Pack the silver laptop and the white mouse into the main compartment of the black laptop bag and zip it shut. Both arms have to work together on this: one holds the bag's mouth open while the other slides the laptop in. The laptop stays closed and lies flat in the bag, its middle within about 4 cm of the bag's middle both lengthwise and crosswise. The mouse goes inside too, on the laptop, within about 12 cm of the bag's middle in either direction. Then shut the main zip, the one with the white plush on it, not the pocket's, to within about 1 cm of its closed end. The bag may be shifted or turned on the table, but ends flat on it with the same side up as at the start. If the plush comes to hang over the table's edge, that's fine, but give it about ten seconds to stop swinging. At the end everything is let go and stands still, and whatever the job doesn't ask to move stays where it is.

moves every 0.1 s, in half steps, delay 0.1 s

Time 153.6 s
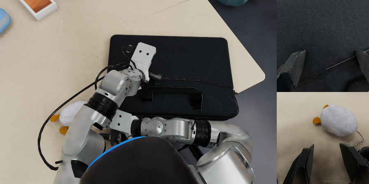C567 R475662293409538514514498599040e561643280 L510659334529578555591494460079e476616272

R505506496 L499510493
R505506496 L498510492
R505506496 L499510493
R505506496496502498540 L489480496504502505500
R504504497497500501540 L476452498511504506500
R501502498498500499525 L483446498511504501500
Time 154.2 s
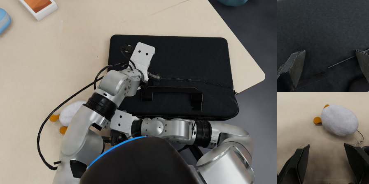C567 R475663292409539513513499599073e561643280 L505658333524579556592500460079e474615272

R501502503500502500507 L493432501513506493500
R501502503 L484426500514504492500
L486440501511504492500
R497488501497494496500 L487438499512506491500
R496478500497488494500 L473434499512504491500
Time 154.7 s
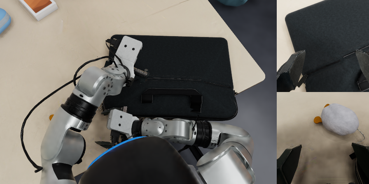C567 R475663293409539513514498599079e561643281 L499648333525576560591502459079e464614271

R496478495495488493500 L478438499512504491500
R496480495493484492500 L480440496512506491500
R494478499494482490500 L469436494512506491500
R494480499495484493500 L466440495512504491500
R494490499494484490500 L468440492510506490500
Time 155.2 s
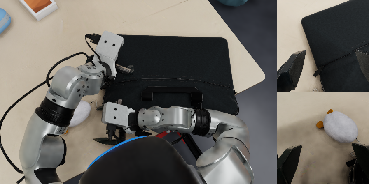C567 R473657293411545502502500600079e558640287 L487639331526572564592503461079e456611267

R494494503494482490500 L462438490512506491500
R493494508496482491500 L456442492511504492500
R493496508496482491500 L459444491511506492500
R491496509499482490500 L451444489511506492500
R490500510499482490500 L444446490513504493500
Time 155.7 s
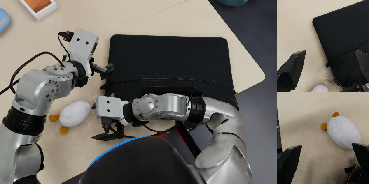C567 R471655294414550489488502599079e554636293 L474631328529569566592500460079e447607262

R491502511499482490500 L445450488512504495500
R488500514500480491500 L442452489512506495500
R485496515501480494500 L438454489511506497500
R490498515502488496500 L463464496511504497500
R490500518503486495500 L462466495511504497500
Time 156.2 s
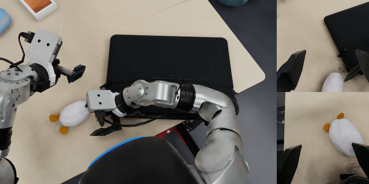C567 R469655295420555476474505596079e548631298 L460625324530567568592500460079e440603254

R485496519503484495500 L458466493511504497500
R483496523505484496500 L448468492510502499500
R490498518502490496500 L471470498508504498500
R486498522505484496500 L489474503507504499500
R479494525506478494500 L499478506507502499500
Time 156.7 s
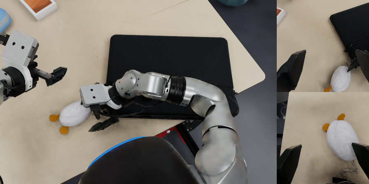C567 R466656297426558466462505592079e543628301 L452623322532566568591499459079e437601250

R479494530507478495500 L502478505509502500500
R486498529506484497500 L503478506509502500500
R489498524506488497500 L503478506508502498500
R488496521505488498500 L505478507508502498500
R487494520505488498500 L504480505508502498500
